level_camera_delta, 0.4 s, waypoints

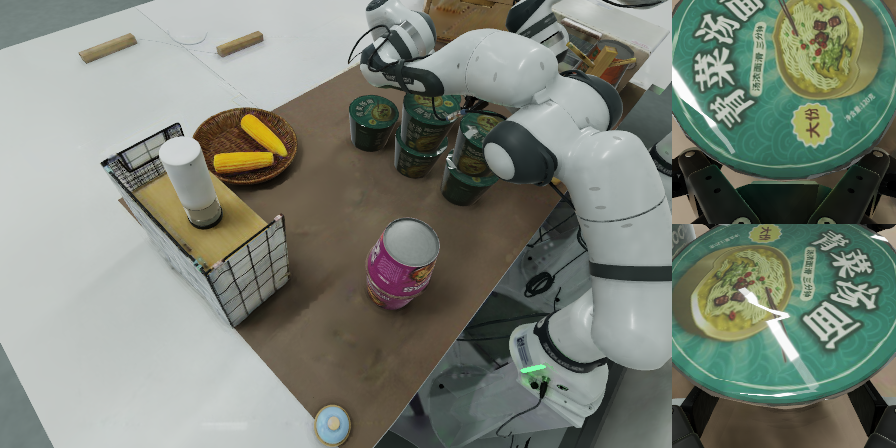R 379 702 900, -78 59 -21, -22 5 97, 88. L 294 699 884, 49 87 4, 14 -4 -99, 88. Camera 755, 6 83 55, 100 -7 0

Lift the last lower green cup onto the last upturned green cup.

R490410490499499500500 L510410490499501498499
